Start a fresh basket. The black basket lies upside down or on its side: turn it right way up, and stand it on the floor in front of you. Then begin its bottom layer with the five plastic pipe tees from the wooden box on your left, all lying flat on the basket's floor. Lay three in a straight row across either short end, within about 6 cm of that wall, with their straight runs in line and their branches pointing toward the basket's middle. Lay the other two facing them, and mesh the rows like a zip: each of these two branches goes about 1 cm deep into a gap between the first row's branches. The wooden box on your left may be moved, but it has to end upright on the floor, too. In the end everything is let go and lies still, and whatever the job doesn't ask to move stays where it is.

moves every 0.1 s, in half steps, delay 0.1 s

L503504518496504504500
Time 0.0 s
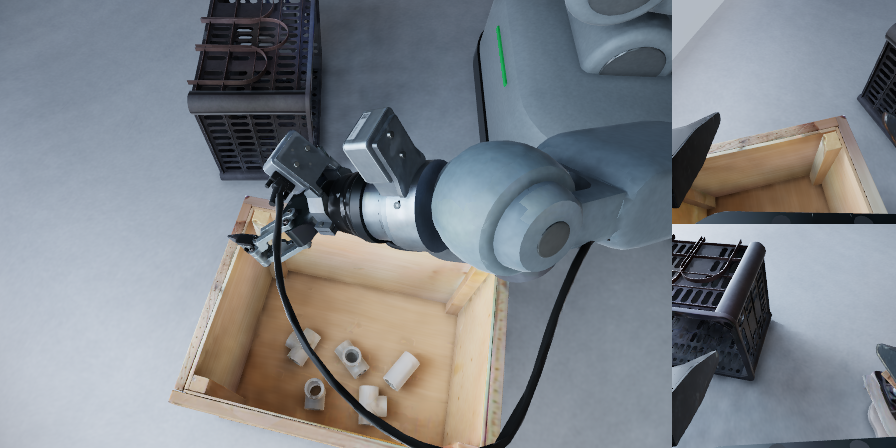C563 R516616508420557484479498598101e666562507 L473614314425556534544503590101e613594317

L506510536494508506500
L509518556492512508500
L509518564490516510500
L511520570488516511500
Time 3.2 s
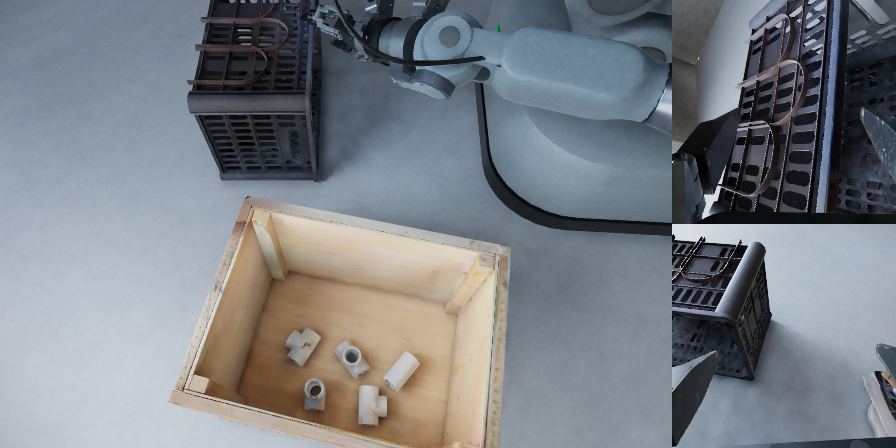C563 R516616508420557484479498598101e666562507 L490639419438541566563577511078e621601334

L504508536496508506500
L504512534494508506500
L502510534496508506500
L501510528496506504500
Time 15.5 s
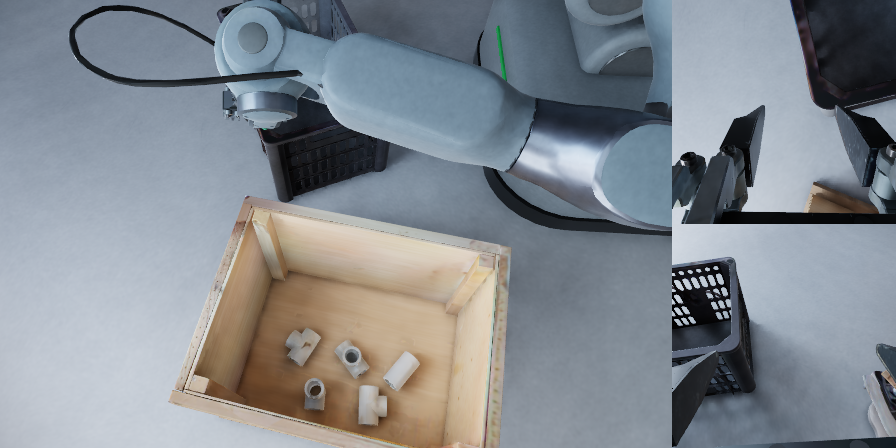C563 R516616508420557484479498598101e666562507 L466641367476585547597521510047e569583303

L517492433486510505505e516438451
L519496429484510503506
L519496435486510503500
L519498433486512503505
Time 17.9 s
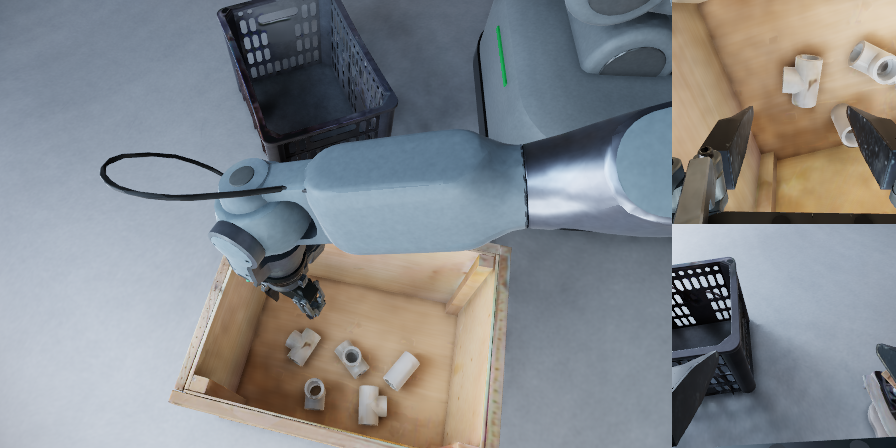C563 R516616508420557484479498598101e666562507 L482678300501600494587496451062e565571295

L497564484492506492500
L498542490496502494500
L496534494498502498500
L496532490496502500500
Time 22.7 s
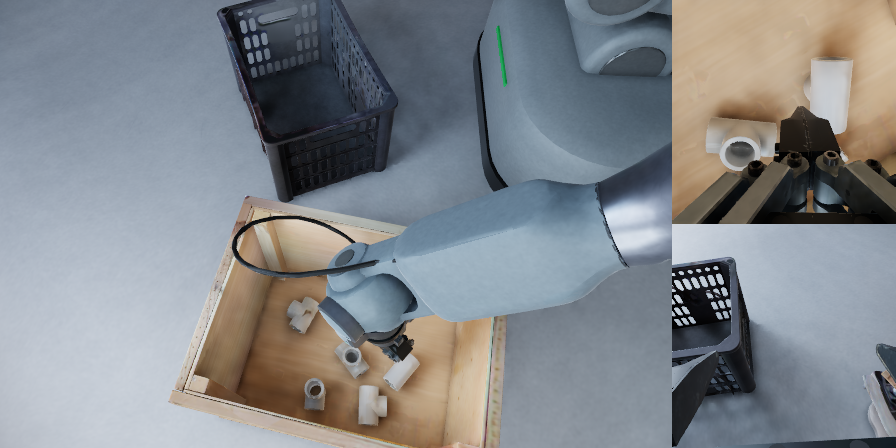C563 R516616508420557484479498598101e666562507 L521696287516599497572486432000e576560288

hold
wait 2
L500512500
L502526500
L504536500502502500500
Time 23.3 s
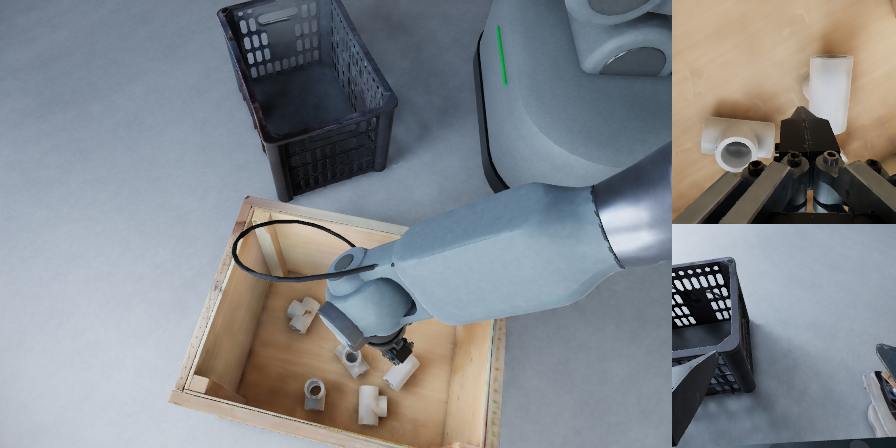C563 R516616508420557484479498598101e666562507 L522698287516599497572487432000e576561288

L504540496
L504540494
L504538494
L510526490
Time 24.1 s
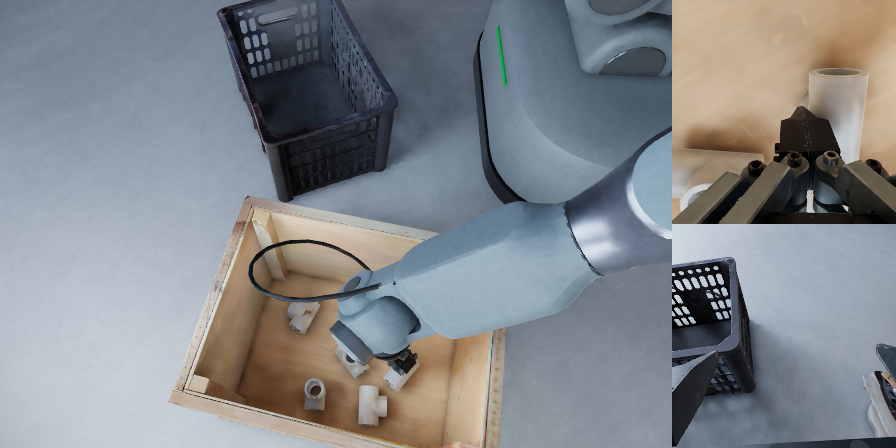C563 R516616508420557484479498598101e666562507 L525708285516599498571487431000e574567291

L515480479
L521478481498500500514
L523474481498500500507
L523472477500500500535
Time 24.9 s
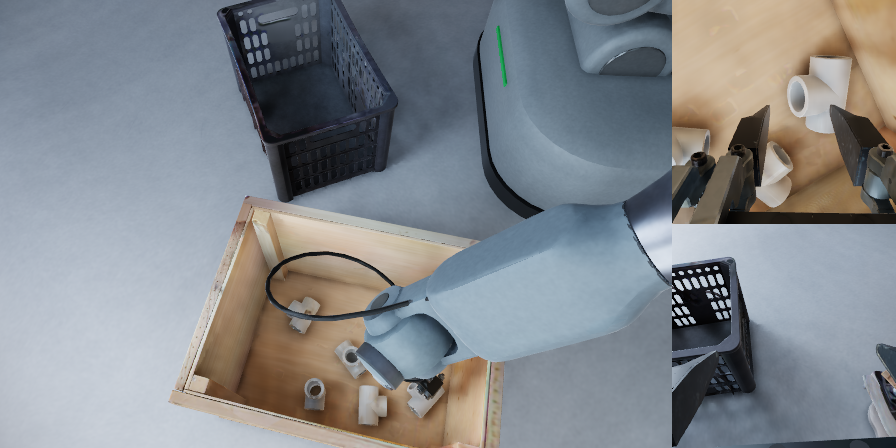C563 R516616508420557484479498598101e666562507 L532699276516599498571487431047e577555286

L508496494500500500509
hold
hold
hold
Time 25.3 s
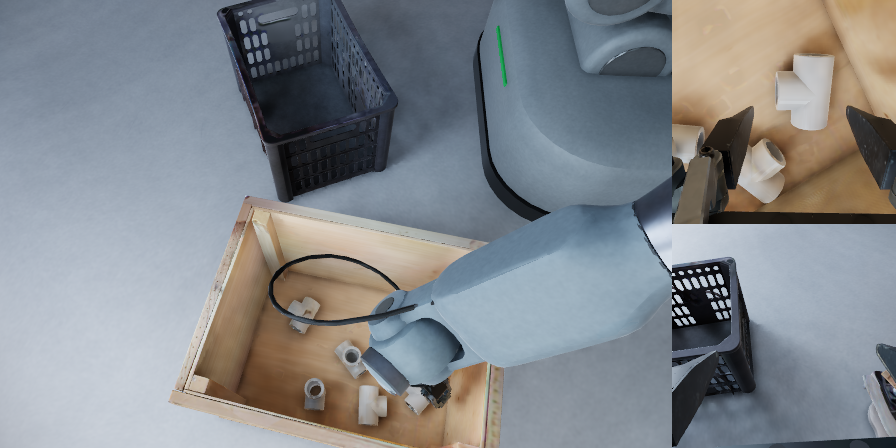C563 R516616508420557484479498598101e666562507 L533698275515599498571487431062e578553285

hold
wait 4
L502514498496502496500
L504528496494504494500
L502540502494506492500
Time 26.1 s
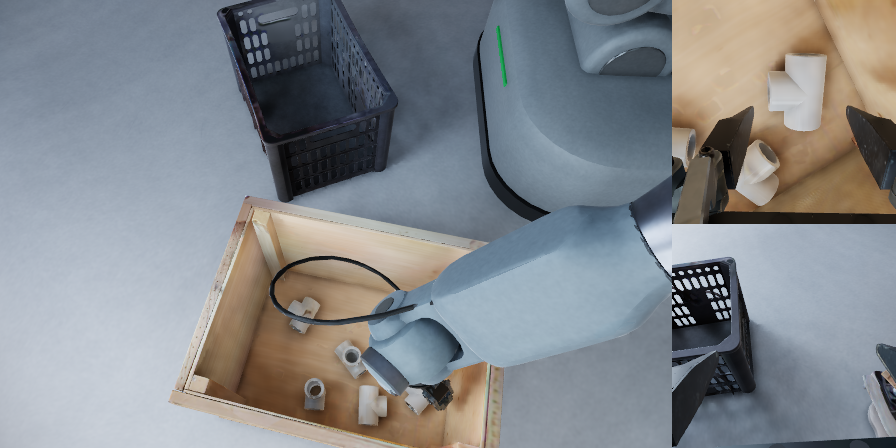C563 R516616508420557484479498598101e666562507 L534700274517598496570485430062e578555286

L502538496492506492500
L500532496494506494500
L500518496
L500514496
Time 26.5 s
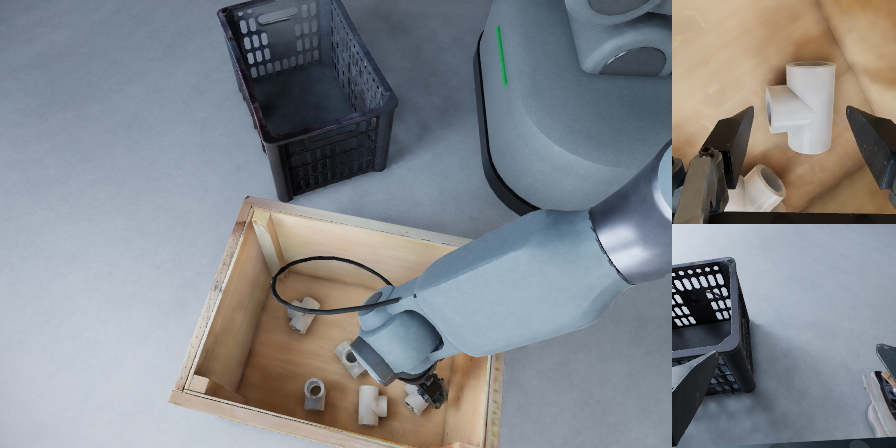C563 R516616508420557484479498598101e666562507 L535706274522597491566479428062e575563289

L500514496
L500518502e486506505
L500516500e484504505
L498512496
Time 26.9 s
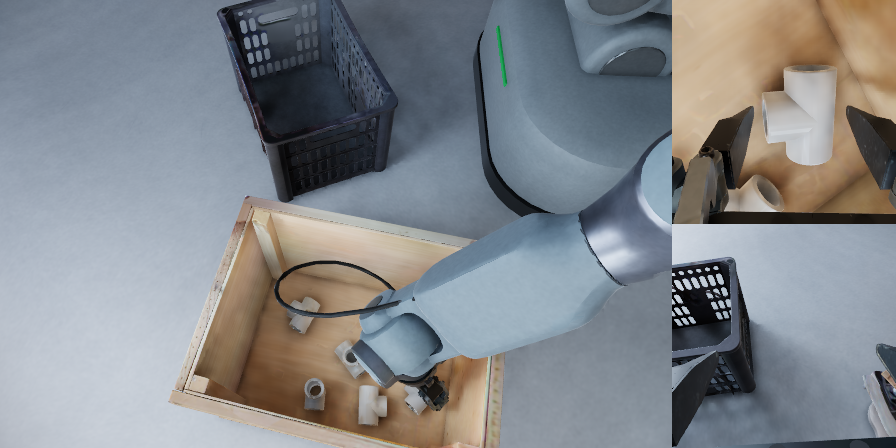C563 R516616508420557484479498598101e666562507 L536709273522597491566478428062e574564290

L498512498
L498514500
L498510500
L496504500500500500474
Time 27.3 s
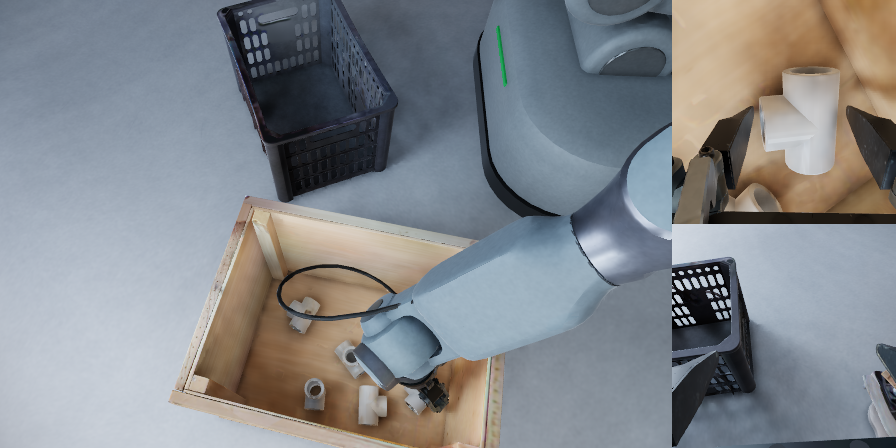C563 R516616508420557484479498598101e666562507 L536711273522597491566478428062e573565291

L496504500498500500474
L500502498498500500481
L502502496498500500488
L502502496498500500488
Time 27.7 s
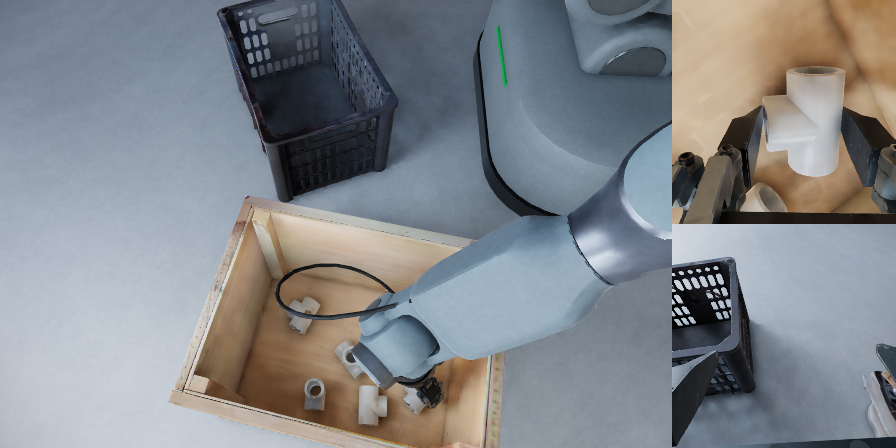C563 R516616508420557484479498598101e666562507 L536712273522597491566479428048e573565291

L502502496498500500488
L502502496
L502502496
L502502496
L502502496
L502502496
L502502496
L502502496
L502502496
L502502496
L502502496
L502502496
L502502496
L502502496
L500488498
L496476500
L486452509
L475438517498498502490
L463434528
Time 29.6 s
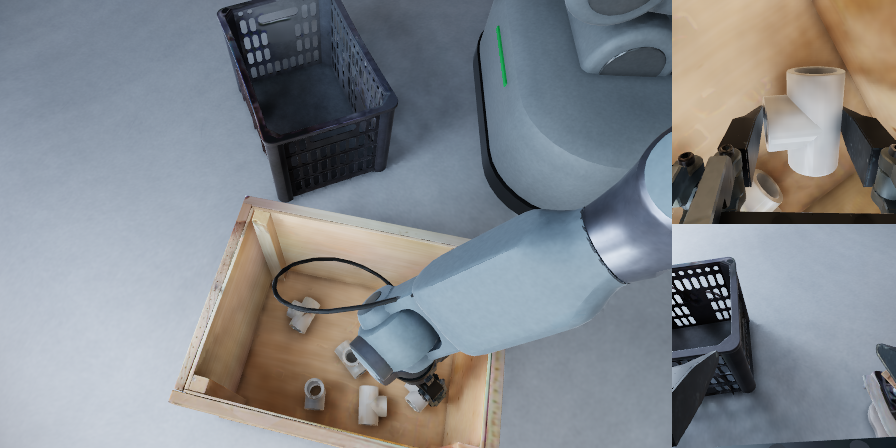C563 R516616508420557484479498598101e666562507 L535705274522597490566477429048e574561289

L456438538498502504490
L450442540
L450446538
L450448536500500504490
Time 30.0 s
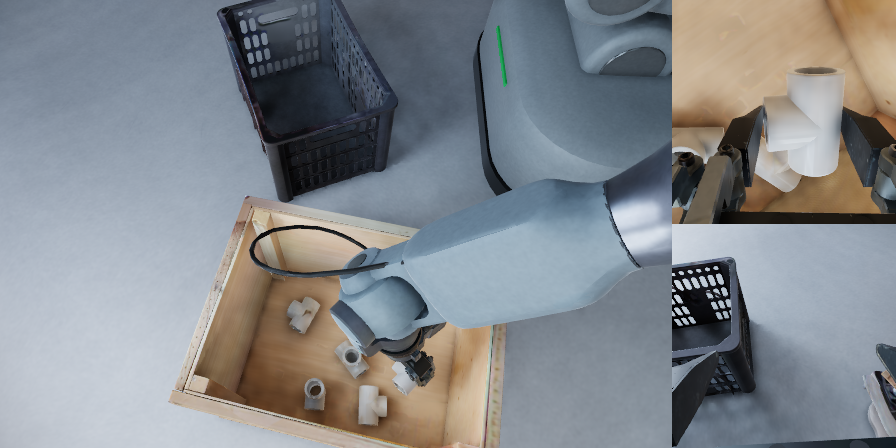C563 R516616508420557484479498598101e666562507 L529693280522597488566477429048e574554286

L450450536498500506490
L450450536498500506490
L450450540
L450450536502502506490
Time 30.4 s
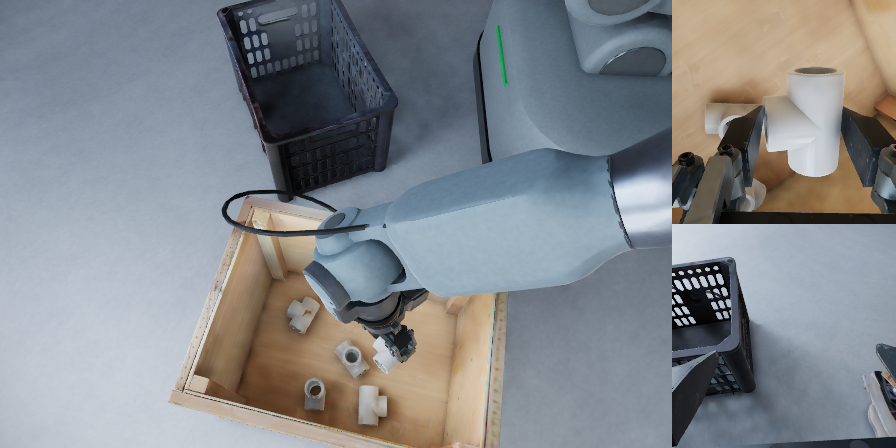C563 R516616508420557484479498598101e666562507 L520684287520597487567477429048e574552285

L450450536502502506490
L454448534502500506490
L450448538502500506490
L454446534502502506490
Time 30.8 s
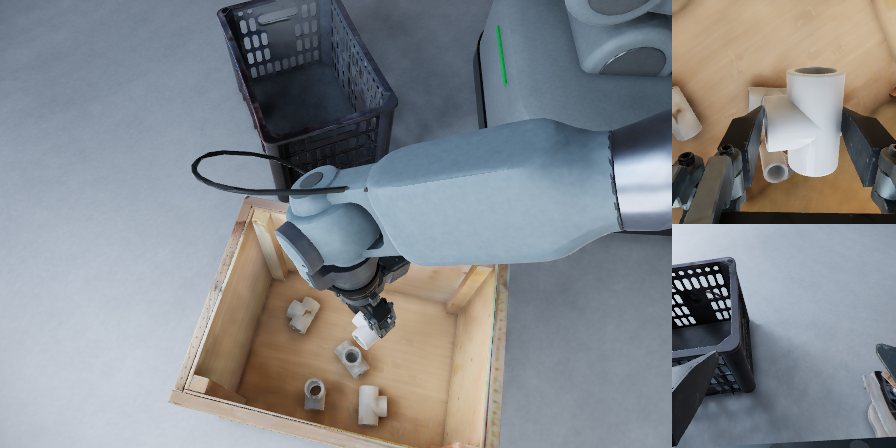C563 R516616508420557484479498598101e666562507 L512674294517598489567480428048e572550285

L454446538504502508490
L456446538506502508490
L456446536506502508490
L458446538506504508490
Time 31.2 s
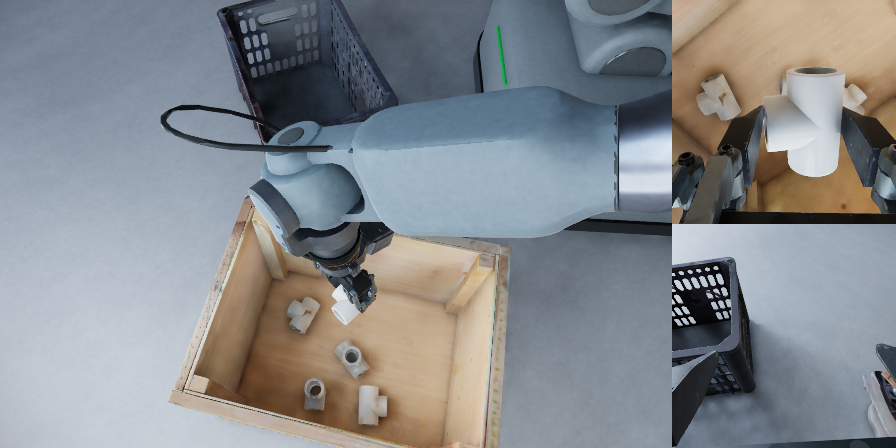C563 R516616508420557484479498598101e666562507 L504664301513599492567485427048e572549285

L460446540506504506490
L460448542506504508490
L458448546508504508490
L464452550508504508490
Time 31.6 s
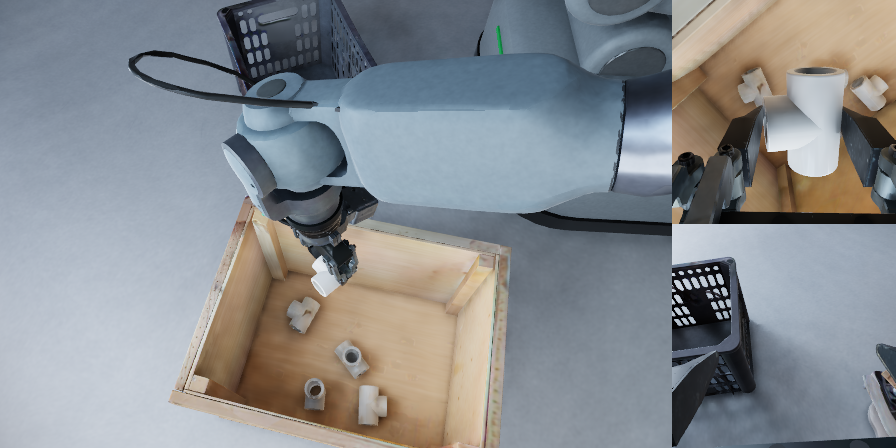C563 R516616508420557484479498598101e666562507 L498654309509600496565491425048e571547285

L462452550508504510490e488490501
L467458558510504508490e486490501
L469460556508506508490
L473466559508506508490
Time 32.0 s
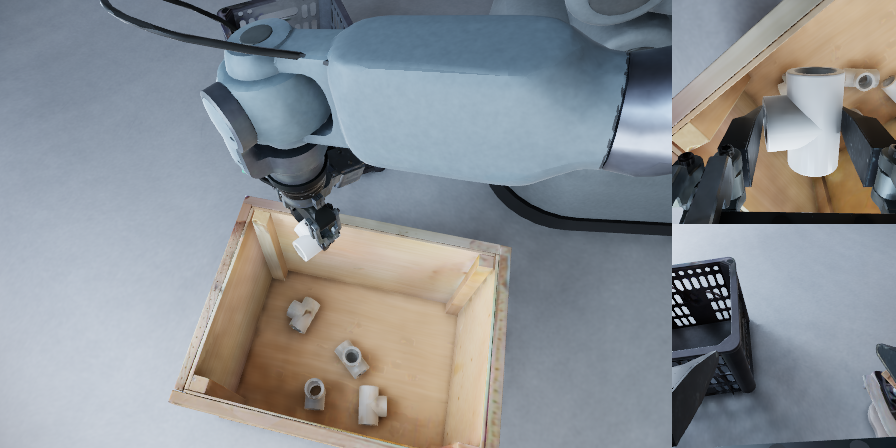C563 R516616508420557484479498598101e666562507 L491646319504600503563499422048e569546285

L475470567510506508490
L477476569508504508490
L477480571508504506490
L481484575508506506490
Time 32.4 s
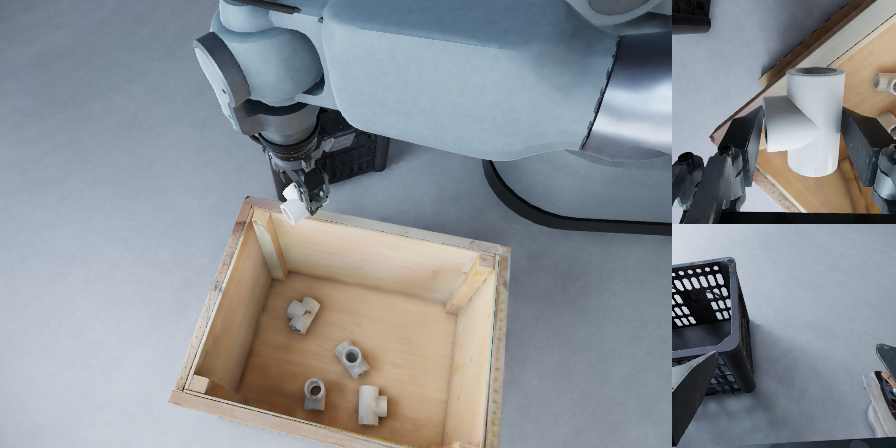C563 R516616508420557484479498598101e666562507 L487641332500600508560507421048e566548286

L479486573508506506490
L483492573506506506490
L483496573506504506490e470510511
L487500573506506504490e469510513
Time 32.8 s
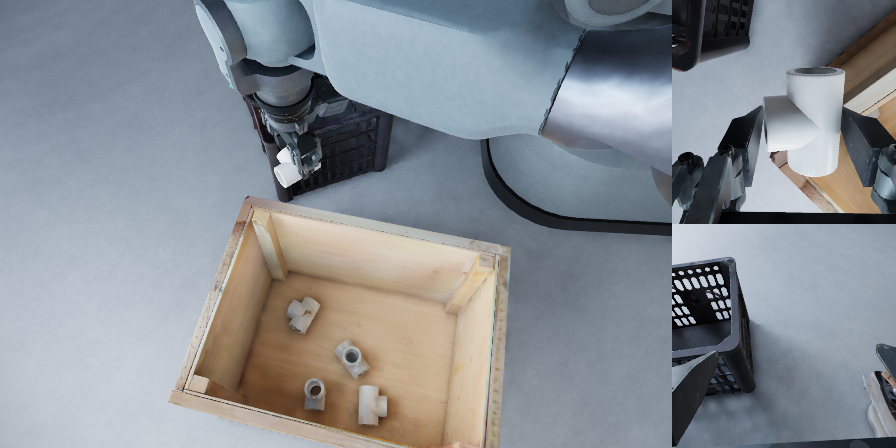C563 R516616508420557484479498598101e666562507 L484639346497599514557513419048e562553288

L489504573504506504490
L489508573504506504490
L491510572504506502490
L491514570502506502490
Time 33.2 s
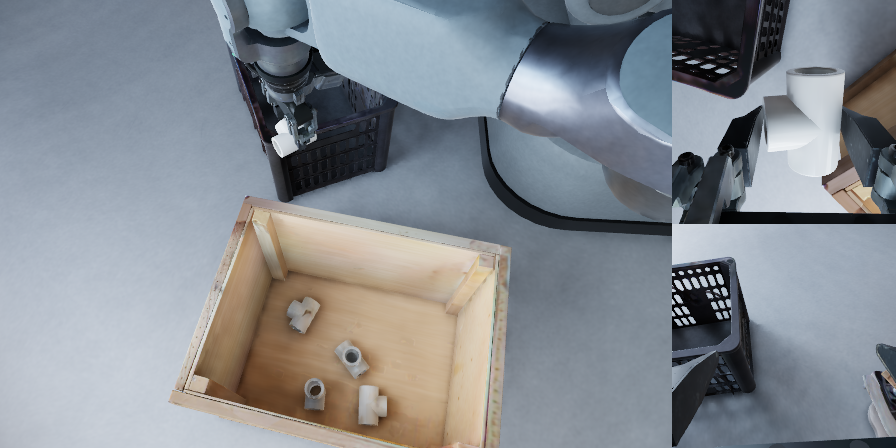C563 R516616508420557484479498598101e666562507 L483641361496598517553517417048e556556292

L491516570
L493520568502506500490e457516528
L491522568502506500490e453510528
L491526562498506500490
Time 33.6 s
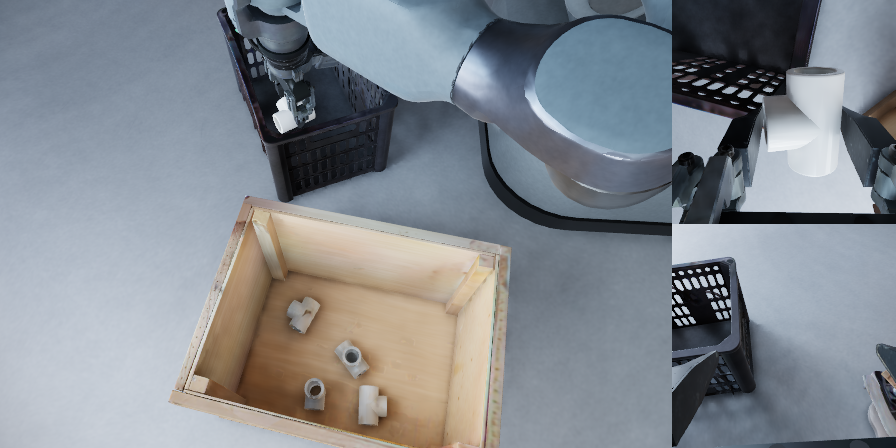C563 R516616508420557484479498598101e666562507 L482645375496598519550518415048e548562298

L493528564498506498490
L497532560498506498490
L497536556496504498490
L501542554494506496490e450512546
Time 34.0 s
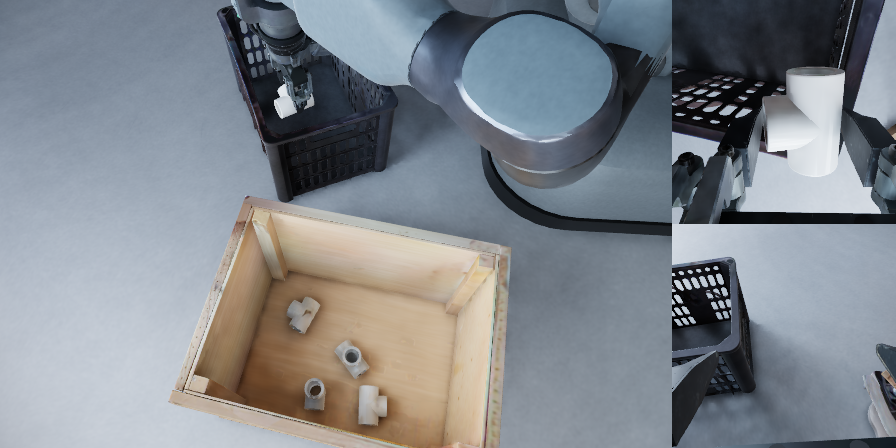C563 R516616508420557484479498598101e666562507 L481651387498598518546517413048e540567305

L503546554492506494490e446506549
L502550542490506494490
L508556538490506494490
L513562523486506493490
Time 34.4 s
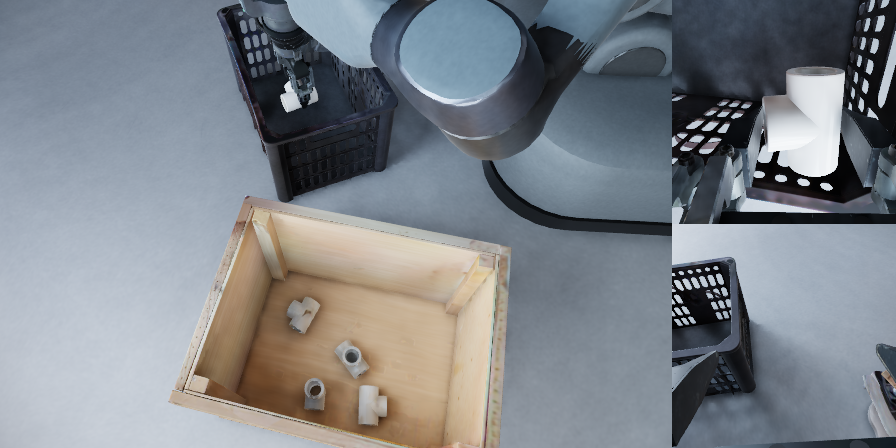C563 R516616508420557484479498598101e666562507 L482661398502599512543510410048e531570315

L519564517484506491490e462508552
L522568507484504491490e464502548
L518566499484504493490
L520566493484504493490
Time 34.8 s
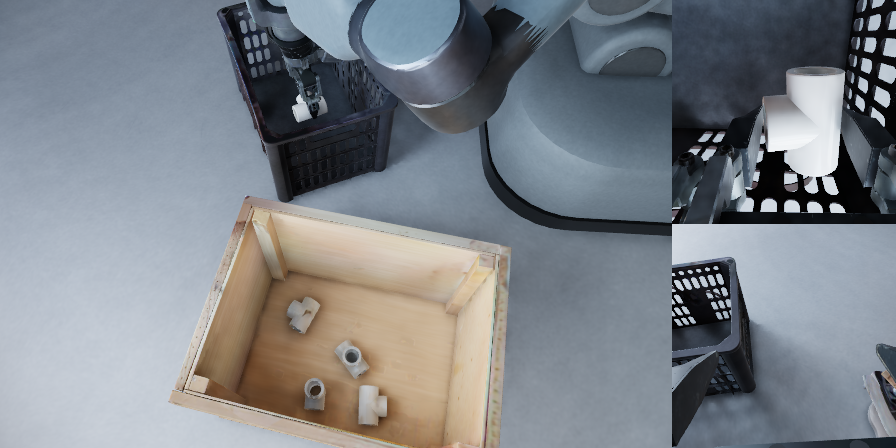C563 R516616508420557484479498598101e666562507 L487674401508600502539498408048e525573325

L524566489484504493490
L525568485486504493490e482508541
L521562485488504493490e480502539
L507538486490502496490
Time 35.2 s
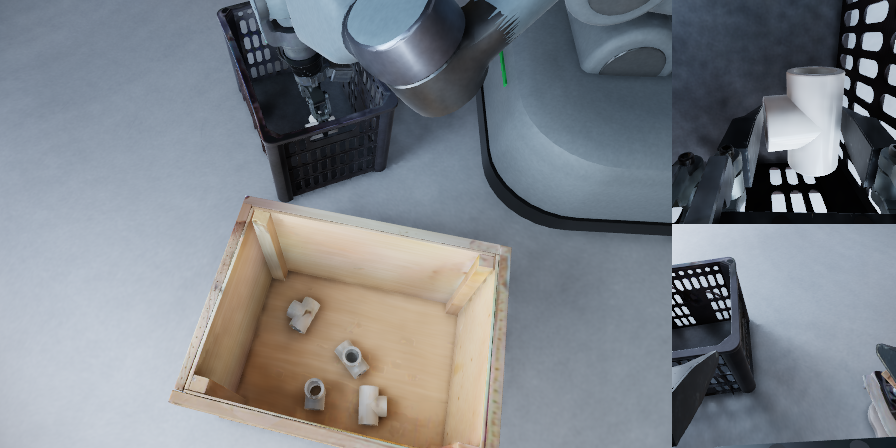C563 R516616508420557484479498598101e666562507 L492687399513599492535487407048e522577333

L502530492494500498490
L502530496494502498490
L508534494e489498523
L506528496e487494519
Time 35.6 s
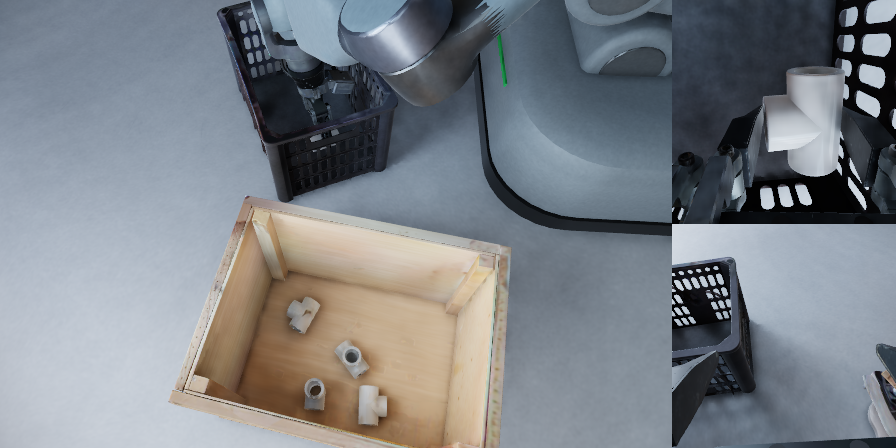C563 R516616508420557484479498598101e666562507 L494694398515598487534483408048e521578338

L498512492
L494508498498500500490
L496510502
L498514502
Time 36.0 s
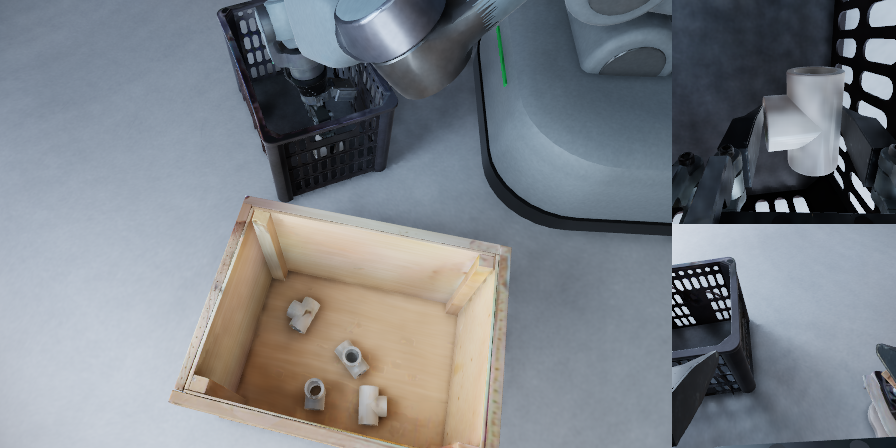C563 R516616508420557484479498598101e666562507 L494698397516598486533481408048e520577340

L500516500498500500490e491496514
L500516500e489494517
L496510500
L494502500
